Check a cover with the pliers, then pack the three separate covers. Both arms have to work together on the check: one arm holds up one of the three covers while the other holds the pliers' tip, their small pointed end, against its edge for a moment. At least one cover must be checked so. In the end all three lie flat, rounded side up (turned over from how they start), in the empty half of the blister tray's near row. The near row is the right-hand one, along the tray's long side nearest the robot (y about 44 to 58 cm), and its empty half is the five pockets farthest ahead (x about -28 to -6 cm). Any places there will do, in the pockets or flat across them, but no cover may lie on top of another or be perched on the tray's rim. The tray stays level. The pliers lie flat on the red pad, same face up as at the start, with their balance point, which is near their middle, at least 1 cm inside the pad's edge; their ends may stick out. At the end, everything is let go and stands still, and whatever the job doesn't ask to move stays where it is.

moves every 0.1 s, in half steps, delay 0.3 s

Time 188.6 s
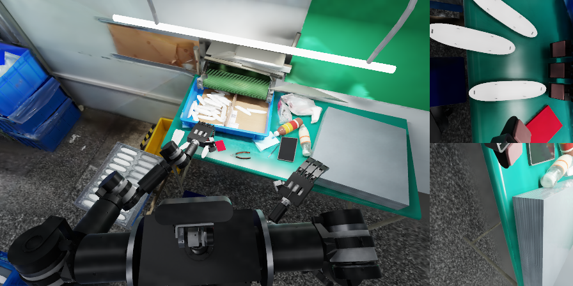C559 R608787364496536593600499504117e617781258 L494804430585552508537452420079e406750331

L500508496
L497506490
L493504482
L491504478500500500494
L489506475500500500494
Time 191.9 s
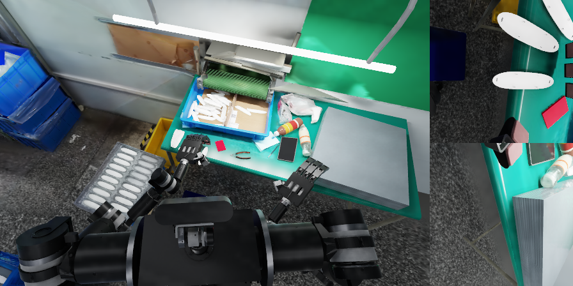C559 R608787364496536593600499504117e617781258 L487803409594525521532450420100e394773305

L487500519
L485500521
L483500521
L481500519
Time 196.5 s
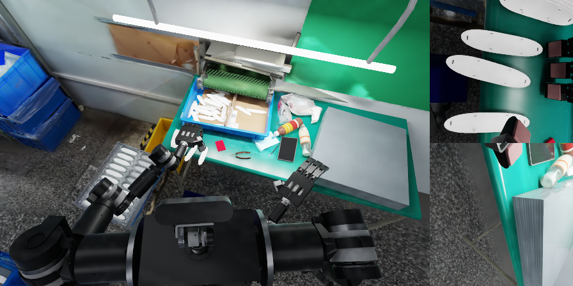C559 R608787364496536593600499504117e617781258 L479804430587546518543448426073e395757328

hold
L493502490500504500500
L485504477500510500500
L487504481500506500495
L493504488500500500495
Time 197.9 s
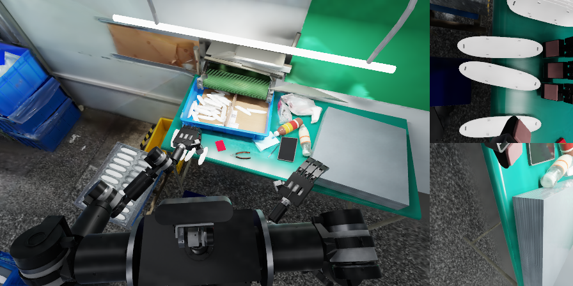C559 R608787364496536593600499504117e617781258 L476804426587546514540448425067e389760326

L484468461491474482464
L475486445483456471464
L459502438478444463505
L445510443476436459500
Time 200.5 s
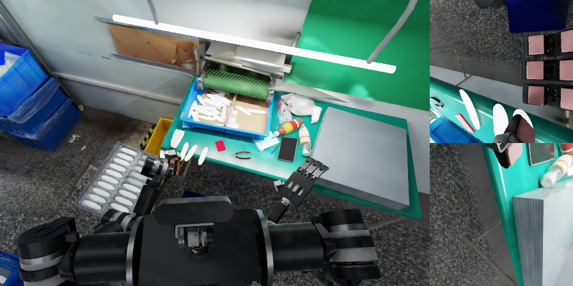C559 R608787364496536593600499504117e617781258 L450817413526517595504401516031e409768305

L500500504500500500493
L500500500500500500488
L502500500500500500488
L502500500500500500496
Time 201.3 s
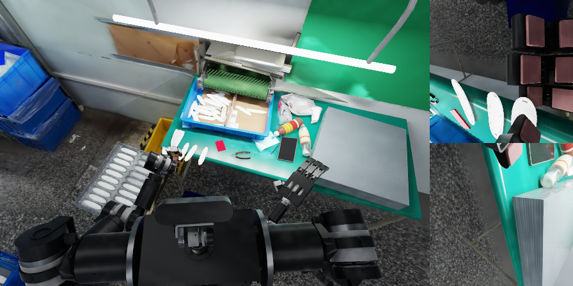C559 R608787364496536593600499504117e617781258 L451817417526517595504401517000e409765310

hold
hold
hold
hold
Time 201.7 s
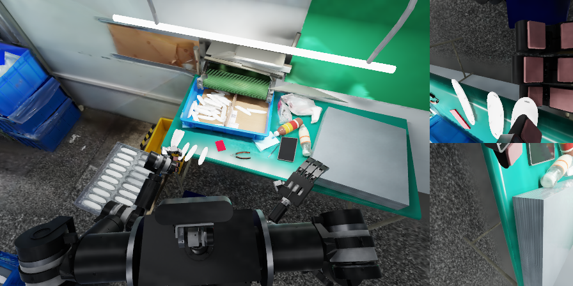C559 R608787364496536593600499504117e617781258 L451817417526517595504401517000e409765310

L498484498
L498468496
L491454486505494488500
L481446475507488476500
L464448464512476457500e457546432
L452446459517468439500e453554401
L446466459519466433500
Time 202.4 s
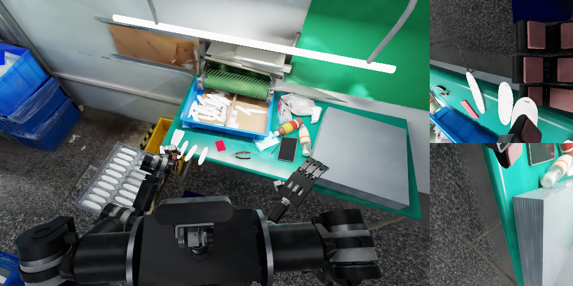C559 R608787364496536593600499504117e617781258 L449807414523512597495401514000e406769303

L446482463522462429500
L444490463518460427500
L448494465516462427500
L447498473512462425500
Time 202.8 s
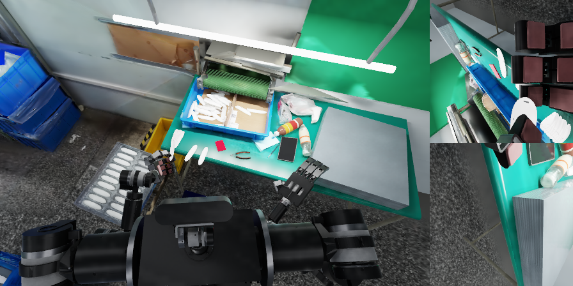C559 R608787364496536593600499504117e617781258 L439797407496490599445417489000e400777282

L449506477506464424500
L448512489498464424500
L448520495490466421500
L452526506484472423500
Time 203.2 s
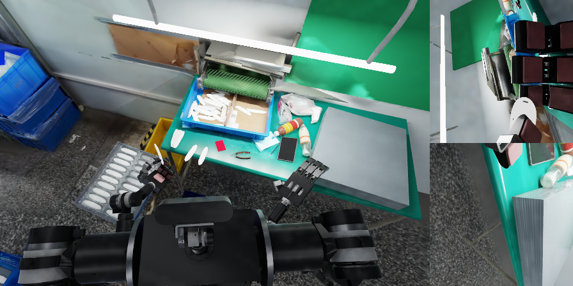C559 R608787364496536593600499504117e617781258 L427795402461493592416463461000e399779262

L453532512478476421500
L455538522470480420500
L456544530466486422500
L456544536466490424500
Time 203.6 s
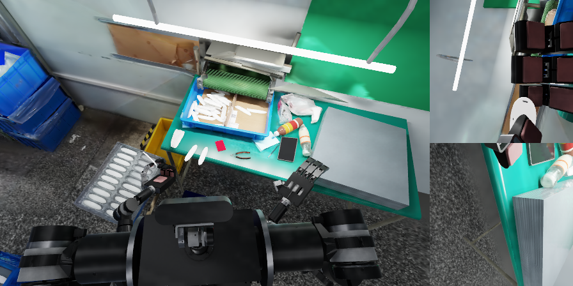C559 R608787364496536593600499504117e617781258 L416800402448534579419509442000e401778260

L458546538464492424500
L456544540464494426500
L460544538466494430500e447494589
L466534532473494445500
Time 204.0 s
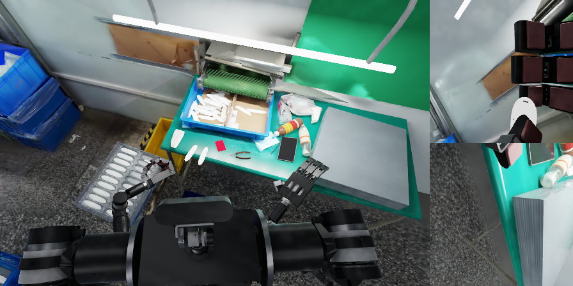C559 R608787364496536593600499504117e617781258 L408812409478579558439535429000e399778273

L471526525480496459500
L483520515485498471500
L490512509491500484500
L496504506494500492500
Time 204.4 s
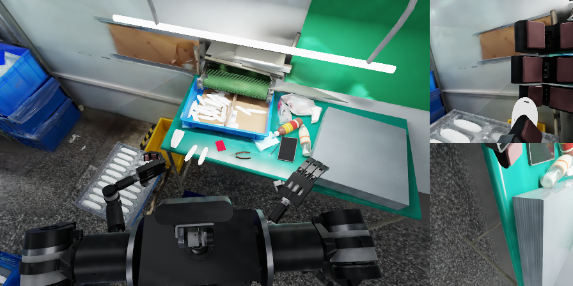C559 R608787364496536593600499504117e617781258 L401820415515591538459541418000e390777288

L498498504
hold
hold
hold
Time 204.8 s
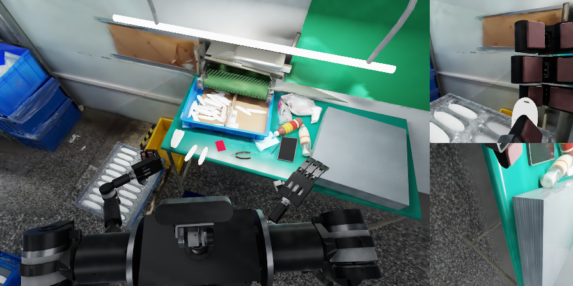C559 R608787364496536593600499504117e617781258 L399821416521591534463540416000e387775293

L498516496
L496530492
L493538486
L489542481
L482530467
L476520453
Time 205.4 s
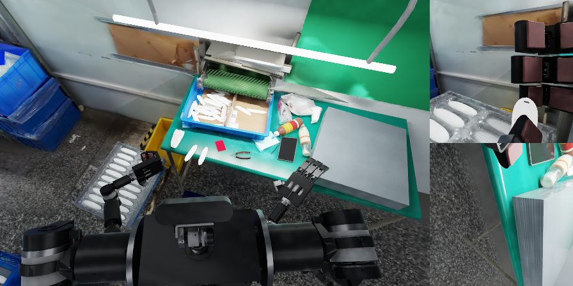C559 R608787364496536593600499504117e617781258 L399827415521591535462541417000e386776292

L478530453
L484538455
L490532467
L495524480
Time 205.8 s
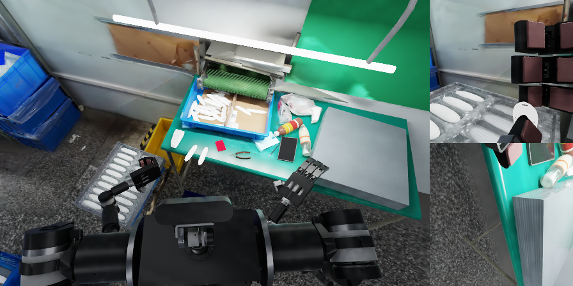C559 R608787364496536593600499504117e617781258 L394833407521591535462541417000e383777288

L497512490500500500535
L498504498500500500535
L500500500500500500511
hold
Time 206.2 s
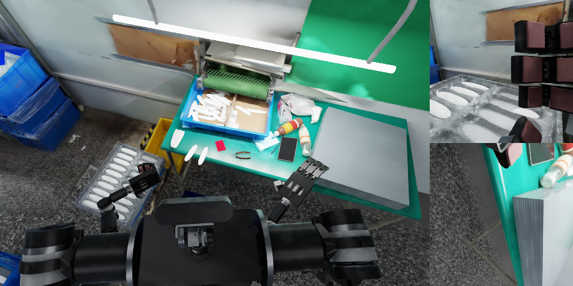C559 R608787364496536593600499504117e617781258 L393838402521591535462540417025e382778285

hold
hold
hold
hold
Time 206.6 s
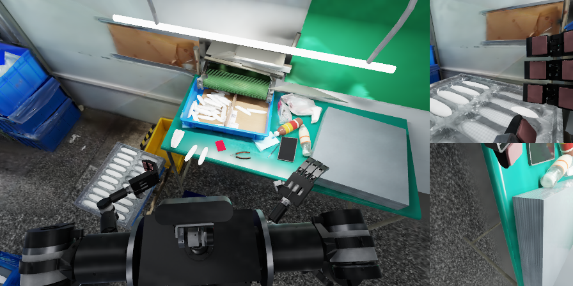C559 R608787364496536593600499504117e617781258 L393838402521591535462540417036e382778284

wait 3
L495500484
L490500467
L490496465
L490488467
L495458476502500504500
L501432482504500508500
L516436491515502527495
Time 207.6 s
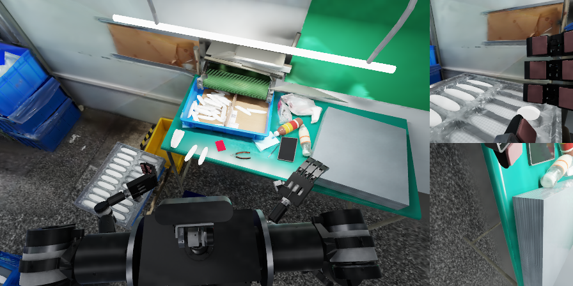C559 R608787364496536593600499504117e617781258 L390836395521591535462540417036e384779278

L528448495524504543495
L544456498531506562500
L554462501538506574500
L558462501540506578500
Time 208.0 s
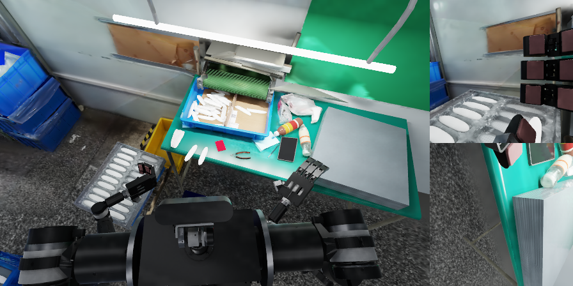C559 R608787364496536593600499504117e617781258 L393823393504590544454541421031e391779268

L558466499538506578500
L556466501536512578500
L560470501532516578500
L558474501528522578500
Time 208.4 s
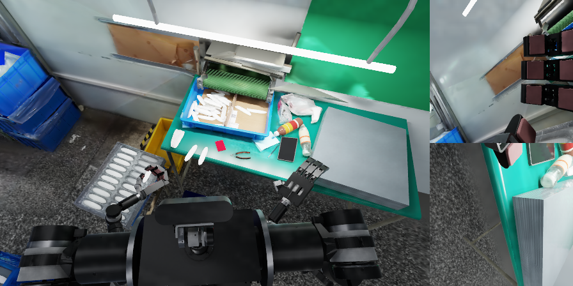C559 R608787364496536593600499504117e617781258 L404814394458558570428526435031e401778257

L558478501522528579500
L556482503518534581500
L554486503512538579500
L552490503504540578500
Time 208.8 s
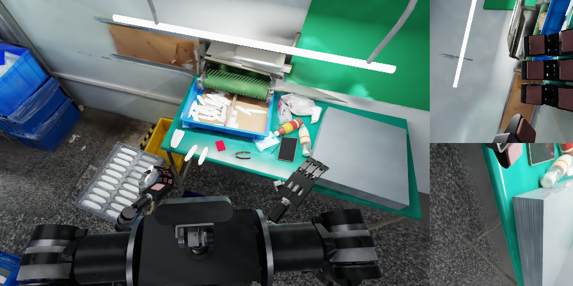C559 R608787364496536593600499504117e617781258 L417808394450510586413488452031e403777252

L550492503498542578500
L548494504492544578500
L548496506486542575500
L548496506486544575500
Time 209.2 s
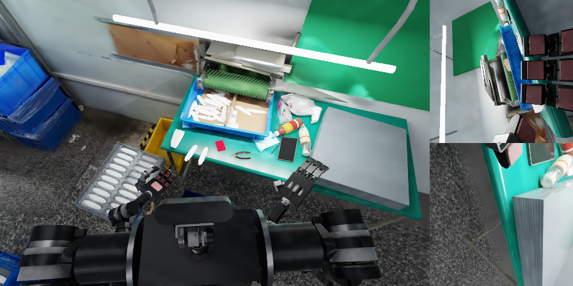C559 R608787364496536593600499504117e617781258 L429806394484485598425437478031e400779258

L548496506484546575500
L553502519487538567500
L561508529491532558500
L560516535494522536500
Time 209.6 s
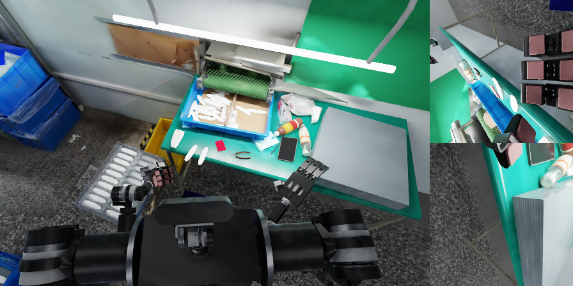C559 R608787364496536593600499504117e617781258 L440808394524501597473404508031e401778276

L554522545497512520500
L538520532497506510500
L523508521
L511506511e493496522
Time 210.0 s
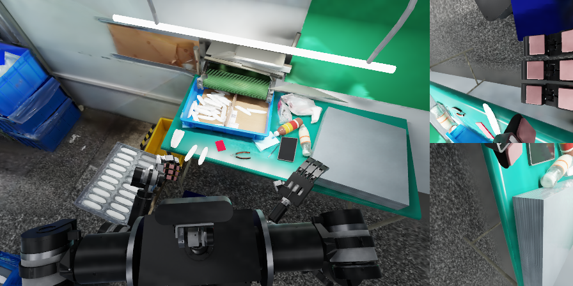C559 R608787364496536593600499504117e617781258 L452813401538517591505401516031e406774294

Le487500513
hold
hold
hold
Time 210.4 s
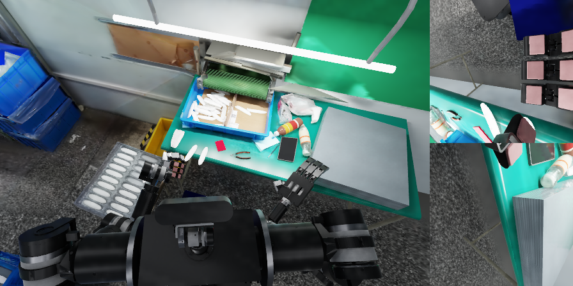C559 R608787364496536593600499504117e617781258 L455814404539517591506401516031e408771299

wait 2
L505504512
L511508527
L516510541
L522514549
L518510539
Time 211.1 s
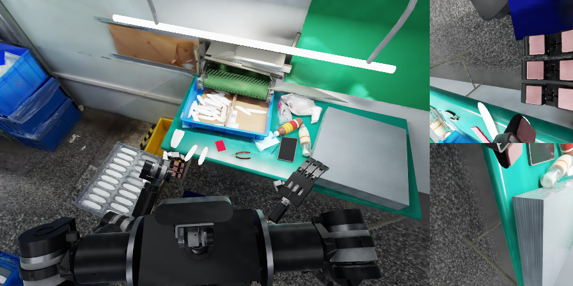C559 R608787364496536593600499504117e617781258 L456815406538517591506401516031e408770302

L511504527e494482536
L505502514500500502493e489490523
L498500506500502502493
L500500500500500500488
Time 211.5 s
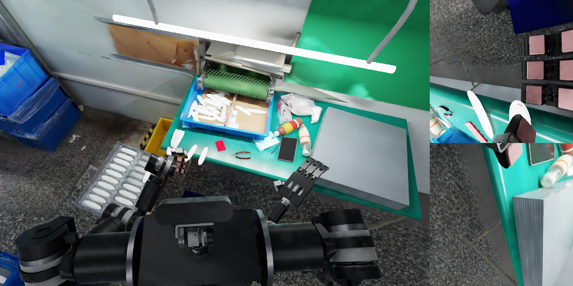C559 R608787364496536593600499504117e617781258 L460817414539517591505401516031e410766309

L500500500500500500488
L500500500500500500496
L498500500500500500494
hold
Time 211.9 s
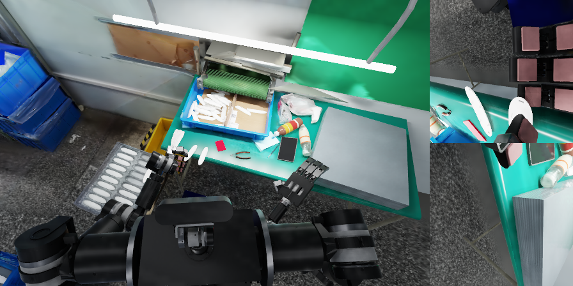C559 R608787364496536593600499504117e617781258 L460817415539517590506402516011e409765311

hold
hold
hold
hold
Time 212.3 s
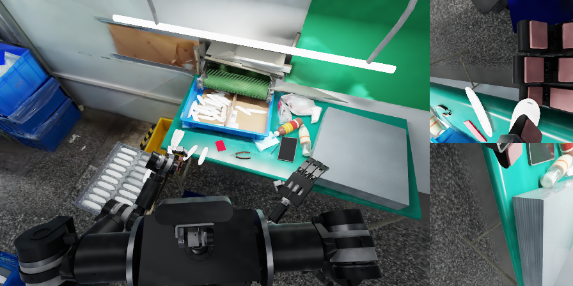C559 R608787364496536593600499504117e617781258 L460817415539517591506401516000e409765311

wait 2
L500482498
L498466494
L489452485505492486500
L477442475507484472500
L456448464510472452500
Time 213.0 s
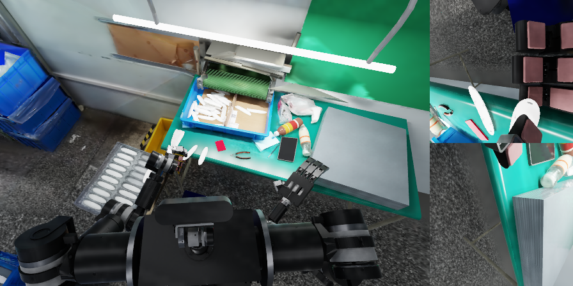C559 R608787364496536593600499504117e617781258 L460813414539517590507402516000e408766308

L442450461513462435500e449558393
L432470460514458429500e454550375
L430478466518456425500
L428492466514456427500
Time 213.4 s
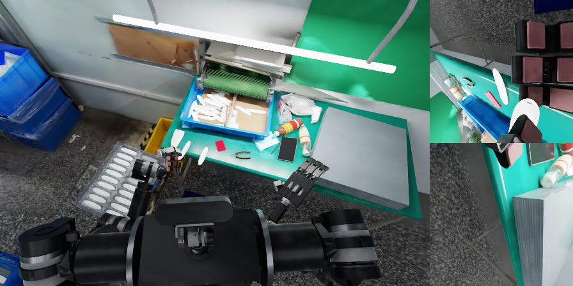C559 R608787364496536593600499504117e617781258 L452800408521498598468405505000e403774293

L427494470512458427500
L427498478506458422500
L429504484500458420500
L432510493492462419500
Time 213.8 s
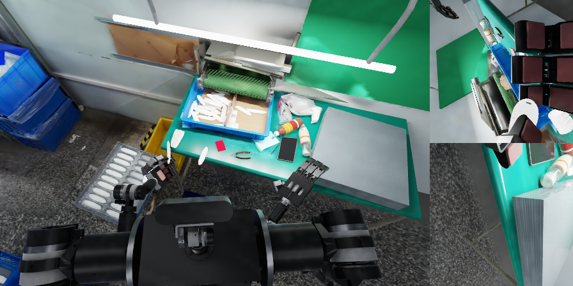C559 R608787364496536593600499504117e617781258 L436794403481483597424440475000e398780269

L430518500486464417500
L429526514478470419500
L435534521472478418500
L436536531466484418500
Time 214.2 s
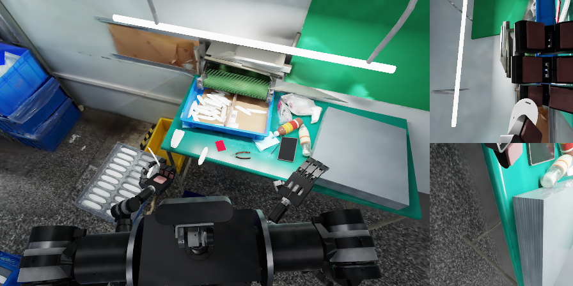C559 R608787364496536593600499504117e617781258 L420796401450511586414491450000e398779259

L438544539462490420500
L438542545462494422500
L438544547460496420500
L438542547462494424500
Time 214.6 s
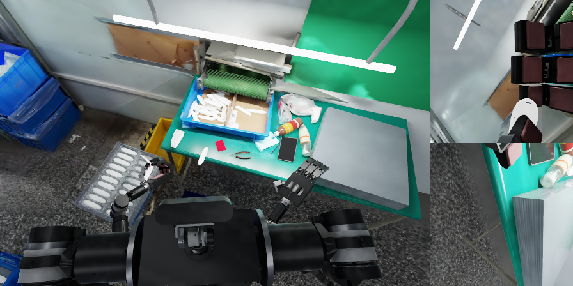C559 R608787364496536593600499504117e617781258 L407806407463563569428528436000e396779269

L442540543464494428500
L452532536473496443500
L460524532478498455500
L473516521484498469500
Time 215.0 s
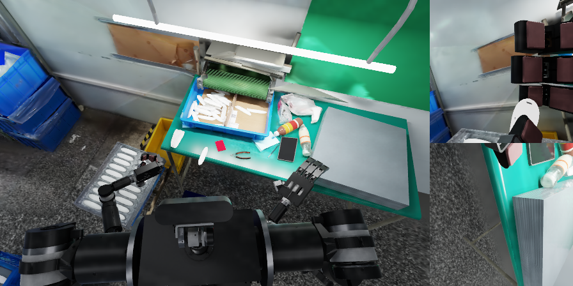C559 R608787364496536593600499504117e617781258 L395817415509590543453542423000e386777289

L483506515491498482500
L494504506496500492500
L498498502
L500500500
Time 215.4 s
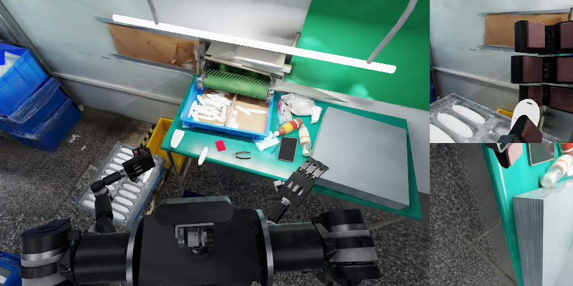C559 R608787364496536593600499504117e617781258 L389821420532589532465542417000e376772301

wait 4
L496514498
L492528494
L489536487
L487540483
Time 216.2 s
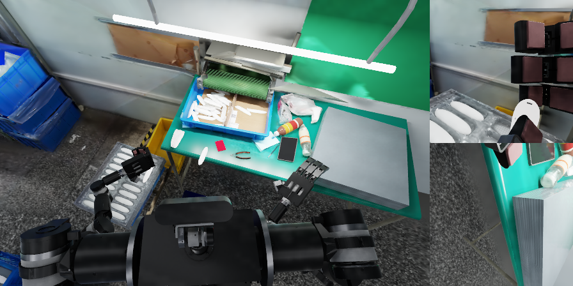C559 R608787364496536593600499504117e617781258 L388822420532589532465543417000e373772303

L484530467
L482520455
L482530451
L486538455
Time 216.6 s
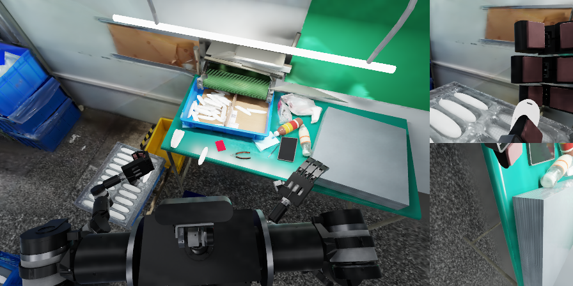C559 R608787364496536593600499504117e617781258 L386829416532589532465543417000e370772302

L490532467
L493524480
L496512492500500500535
L500502498500500500535
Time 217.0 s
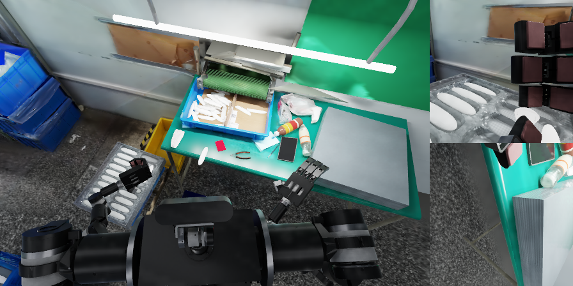C559 R608787364496536593600499504117e617781258 L383836407532589532465543417000e369774297

L500500500500500500512
hold
hold
hold
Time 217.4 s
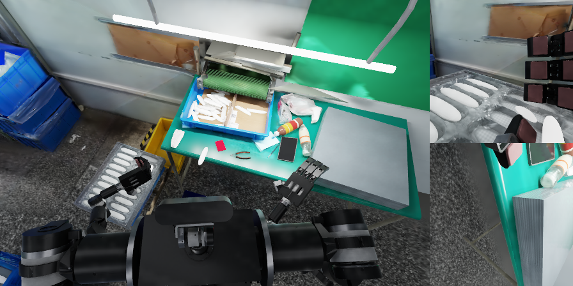C559 R608787364496536593600499504117e617781258 L382837406532589532465543417036e368774296

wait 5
R490500507498494498460 L495500484
R477500515498486496460 L492500468
R454500532496470492494 L490496463
R434502547493458488494 L490488465
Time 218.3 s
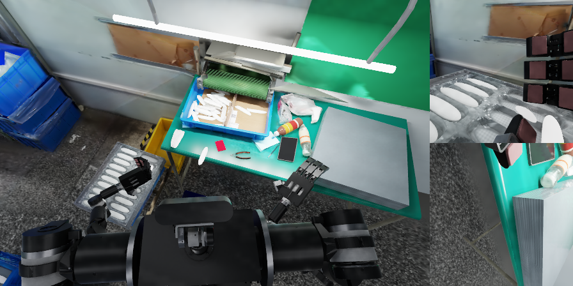C559 R607787365495537593600498506078e618780259 L381837405532589532465543417036e368774294

R421500556493450486500 L495460474502500504500
R417500558493448486500 L501434482504500508500
R417500560493448486500e552490537 L519438489513500525495
R417500562493446486500e552488545 L534452492522502541495
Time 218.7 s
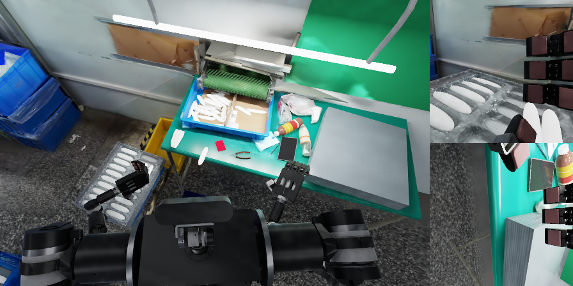C559 R593787374470542586593491536071e626779262 L379832398531589532465543417036e373777286

R419498562493446486500 L557460491531504560500
R421498562493448486500 L566464493536504574500
R425502566493450486500 L577468492536504574500
R426508570495450486500 L574468494540504576500
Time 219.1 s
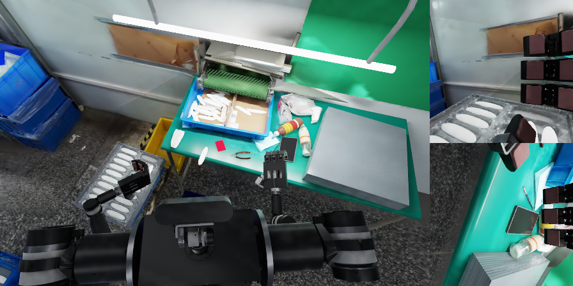C559 R573788387444552564568486572071e637776274 L386820397503588548450543425030e385779274

R436518573495454488500 L577468492538506578500
R446528573495458488500 L577468490536508578500
R461530564497466490500 L579472492532514578500
R471528557498474492500 L581478492528518580500
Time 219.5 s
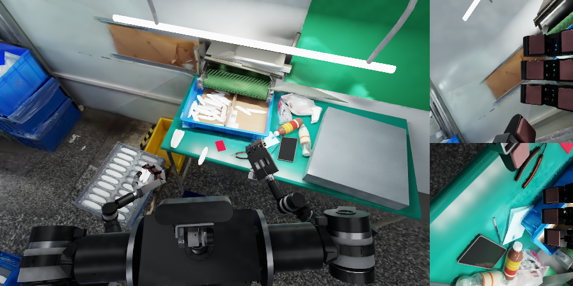C559 R556791401430562535534486593071e647770294 L401813396458556572426525438030e400778259

R482522539498484494500 L581482492522526577500
R491512526498492498500 L579486490514530573500e491504490
R495506512 L577488492508532573500e498502500
L579490492502534574500
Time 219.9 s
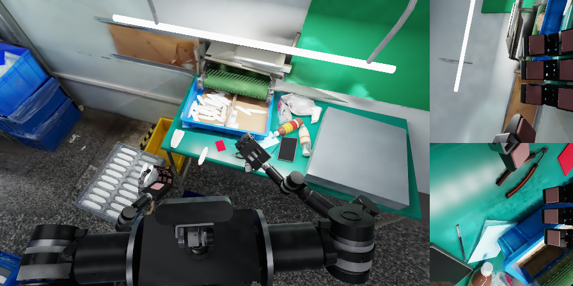C559 R549798413428567519513486598071e650764310 L419807394451508587413486452030e406776252

L577496492494536570500
L576496494489538568500e514502543
L576496496486538569500e509506561
L578496494487538567500
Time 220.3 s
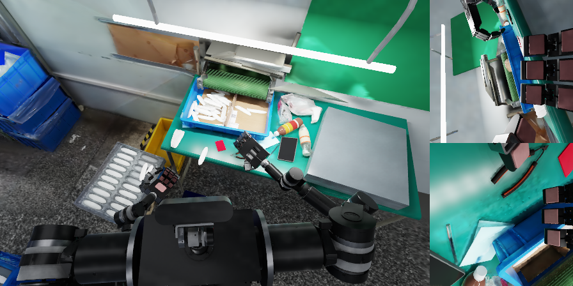C559 R548799414428567517511487598071e649763313 L436807392479487597425439475030e409776254

L580496494485540567500
L578498496485538567500e525488603
L580500510487532555500e518482609
L577510522489528550500
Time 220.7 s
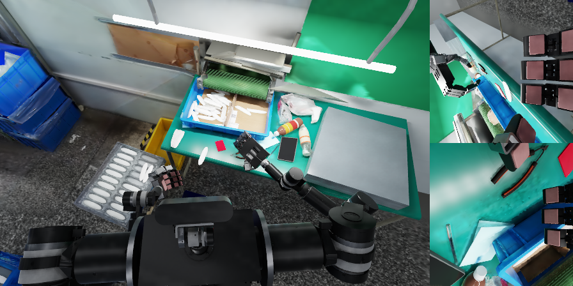C559 R548799414428567517511487598071e649763313 L453808389515498599465407504030e414775269

L570516532494518532500
L562520539497510516500
L543518530498506508500e499478566
L523508521e483490551
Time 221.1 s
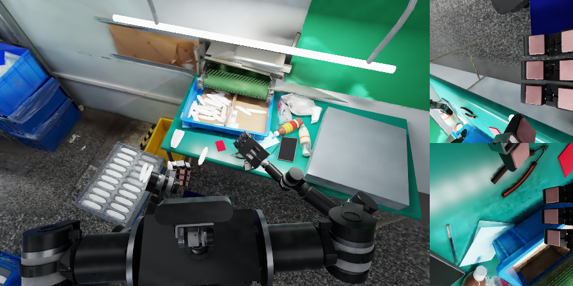C559 R548799414428567517511487598071e649763313 L469811393532515593501401516030e419770288

L505506514
Re496506492
Re496506492
hold
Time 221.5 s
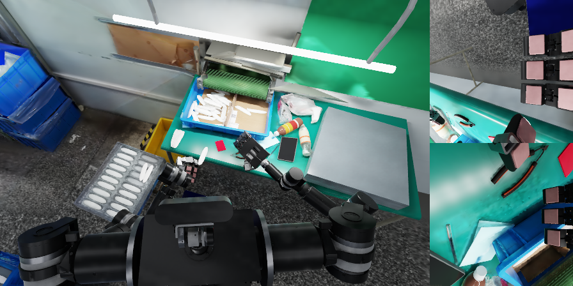C559 R548799414428567517511487598071e649763313 L475814397534517592505402517030e421766298

hold
hold
hold
hold
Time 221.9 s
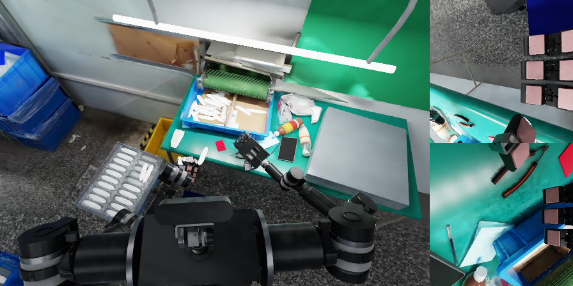C559 R548799414428567517511487599071e649764312 L475814397534517592505402517030e421766298

hold
hold
R500510502 L505504514
R502522504 L511508529
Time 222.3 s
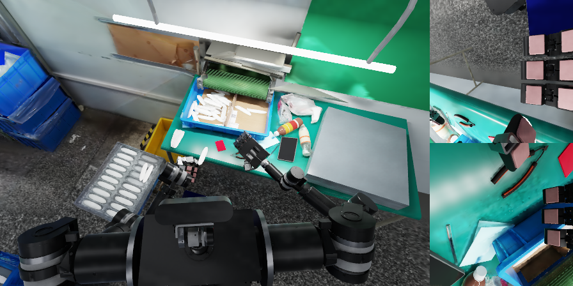C559 R548799414428567517511487598071e648764311 L475814397534517592505402517030e421765299

R502532506 L514510541
R502538506 L518514549e501468560
R500530504 L514512539e495472554
R500522504 L506504530
